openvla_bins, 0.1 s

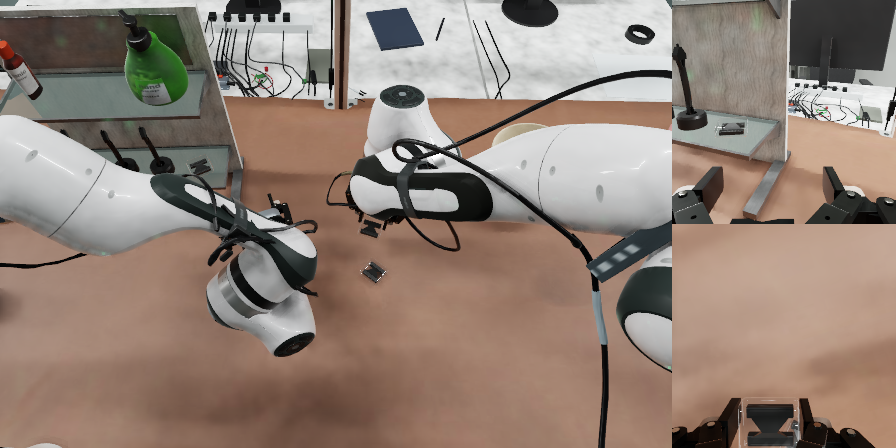R 83 -6 947, -6 53 84, 94 30 -13, 52. L -183 -45 889, -33 -67 66, 94 -30 16, 85. Camera 887, 1 -53 -85

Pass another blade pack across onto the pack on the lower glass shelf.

124 128 122 128 127 125 33 137 133 123 128 131 132 240
